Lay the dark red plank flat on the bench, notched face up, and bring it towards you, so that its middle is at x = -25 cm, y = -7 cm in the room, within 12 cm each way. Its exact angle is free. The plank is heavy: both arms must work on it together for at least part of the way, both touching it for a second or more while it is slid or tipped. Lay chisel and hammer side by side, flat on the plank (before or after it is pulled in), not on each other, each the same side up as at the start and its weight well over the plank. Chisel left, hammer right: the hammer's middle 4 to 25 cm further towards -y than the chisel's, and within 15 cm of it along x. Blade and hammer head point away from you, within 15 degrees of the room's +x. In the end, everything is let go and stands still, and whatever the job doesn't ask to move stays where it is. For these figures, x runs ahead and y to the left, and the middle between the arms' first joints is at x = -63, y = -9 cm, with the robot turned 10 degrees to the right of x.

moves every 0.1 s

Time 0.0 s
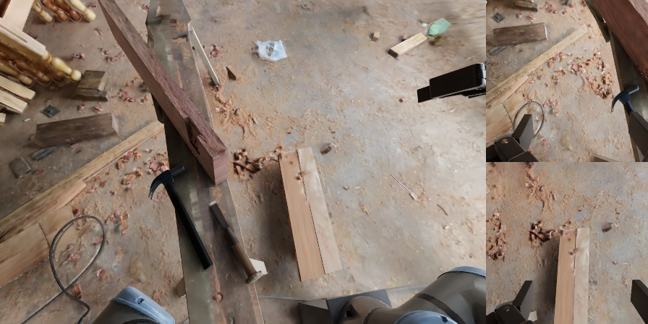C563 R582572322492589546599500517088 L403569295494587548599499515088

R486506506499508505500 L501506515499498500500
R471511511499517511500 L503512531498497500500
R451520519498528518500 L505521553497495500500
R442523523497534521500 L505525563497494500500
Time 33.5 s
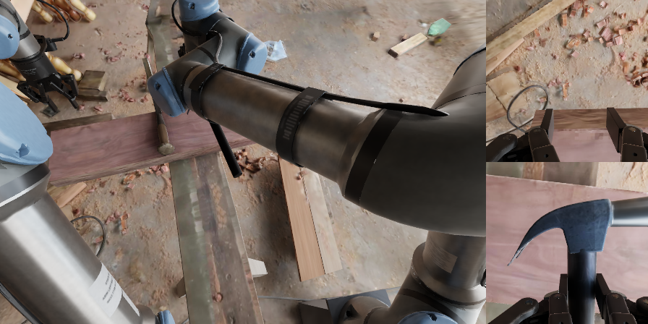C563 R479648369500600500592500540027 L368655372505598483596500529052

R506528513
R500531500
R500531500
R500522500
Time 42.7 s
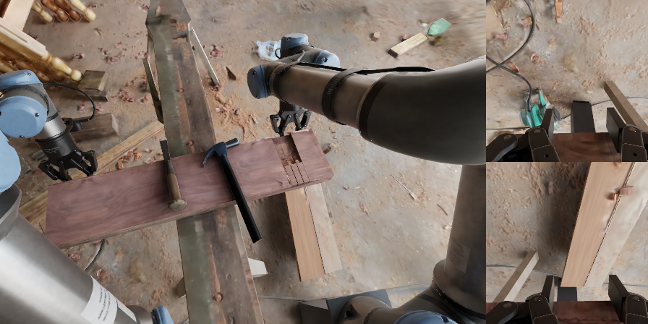C563 R547677366513589457596500528052 L385677318514589457596499529052

L499498499
L499499499
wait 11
R498493508 L497493508
R495487516 L494487516
R493470525 L492468525
R494458526 L494456527
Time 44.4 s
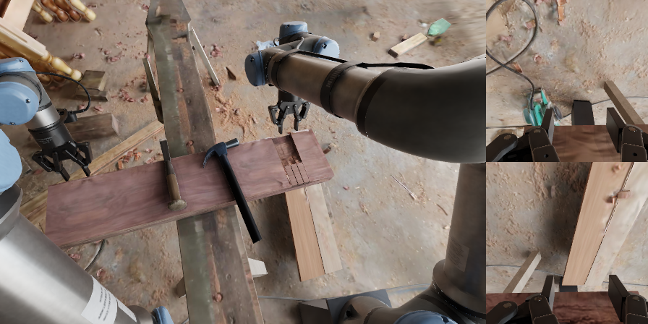C563 R545669372513589457596500528052 L383670323514589456596499529052

R494447528 L494445529
R494447528 L494444529
R495458523 L495454524
R496468518 L496464519
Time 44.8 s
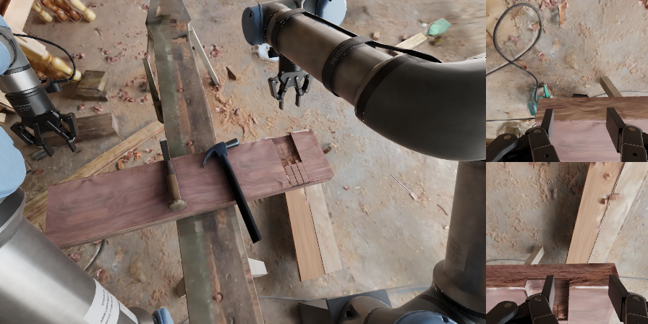C563 R542651381513589457596500528052 L380651332514589456596499529052

R499486509 L499483510
R500495504 L500494505
R502503500 L502502501
R501503500 L501502502
R501503501 L501502502
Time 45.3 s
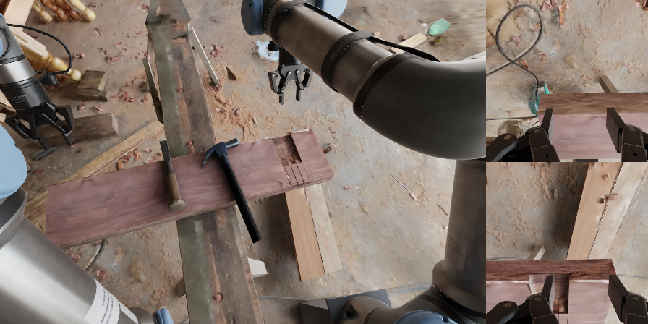C563 R542648382513589457596500528052 L380648334514589456596499529052

R501503501 L501501501
R501502501
hold
hold
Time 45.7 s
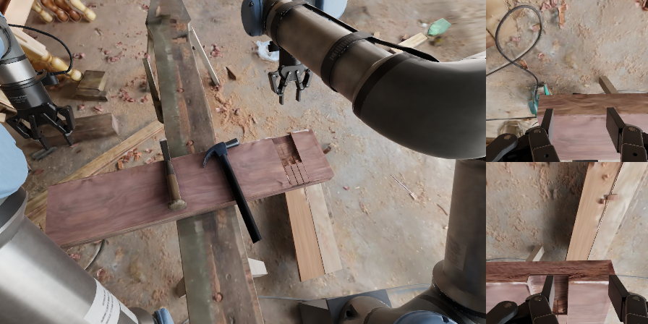C563 R542648382513589457596500528052 L380649334514589456596499529052

hold
hold
hold
hold
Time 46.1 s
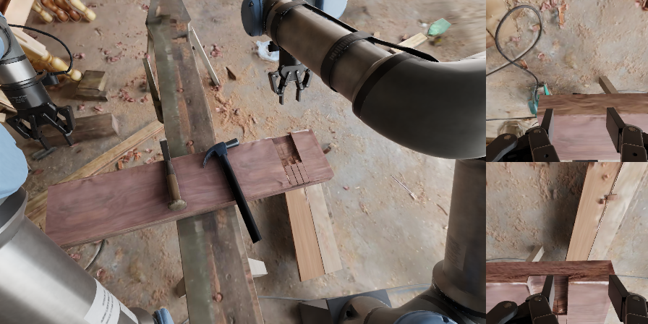C563 R542649382513589457596500528052 L380649334514589456596499529052

hold
hold
hold
hold
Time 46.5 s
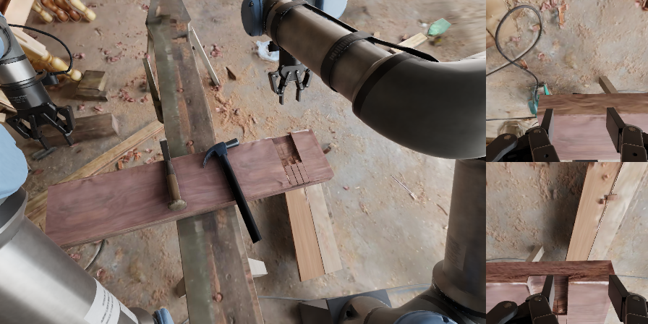C563 R542649383513589457596500528052 L380649334514589457596499529052

hold
hold
hold
hold
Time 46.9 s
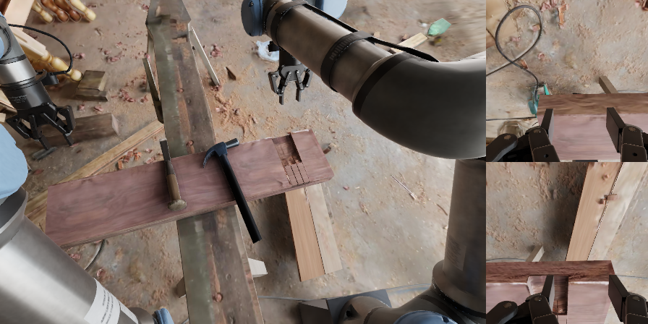C563 R542649383513589457596500528052 L380648334514589457596499529052

done
